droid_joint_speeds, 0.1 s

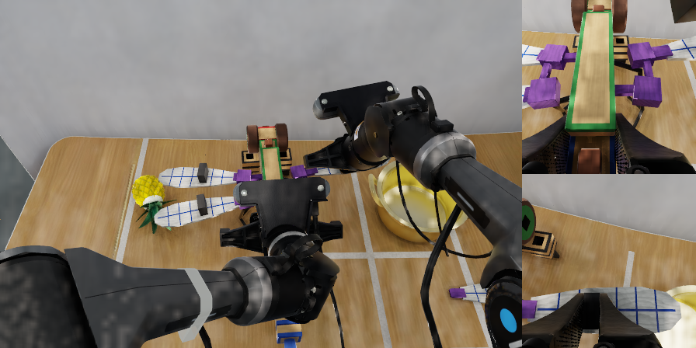R joints 8 88 -60 -4 36 0, 375 -97 146, 52 7 -85, 21 -98 6, 12. L joints -59 77 -32 75 49 -115, 274 21 123, 77 6 -64, 8 -100 0, 31. Camera -51 43 661, 60 0 -80, 0 -100 0

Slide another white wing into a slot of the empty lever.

[0.10, -0.01, 0.03, -0.07, -0.01, 0.14, 1.00, 0.00, 0.00, 0.00, 0.00, 0.00, 0.00, 0.82]
